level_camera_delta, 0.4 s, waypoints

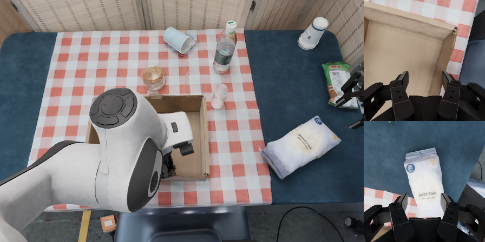R 427 532 257, -12 99 -5, 30 -1 -95, 55. L -32 609 164, 19 98 5, 26 0 -97, 54. Camera 765, 0 92 40, 100 -1 0

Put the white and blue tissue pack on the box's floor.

R571579536497477509501 L637508496501485499501
